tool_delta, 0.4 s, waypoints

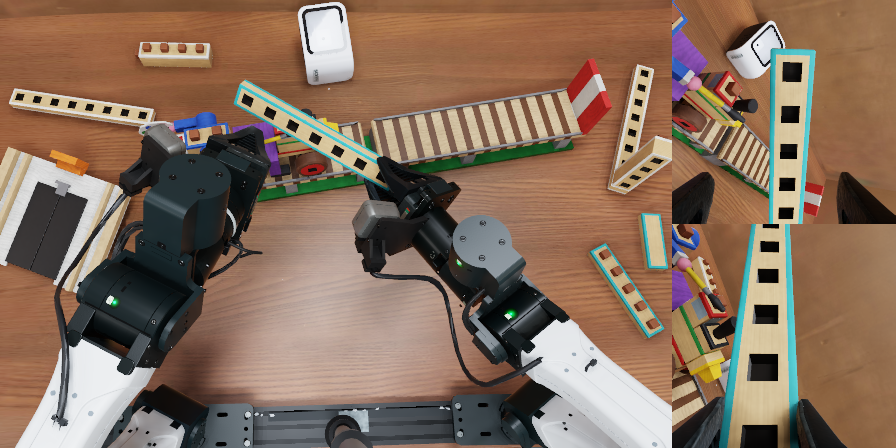R 60 644 279, -58 14 80, 39 -82 42, 31. L -95 587 274, 24 50 83, 33 -85 41, 57. Camera 910, 1 95 31, 100 -1 0

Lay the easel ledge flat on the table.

R528480528501508499469 L533472475502503502501
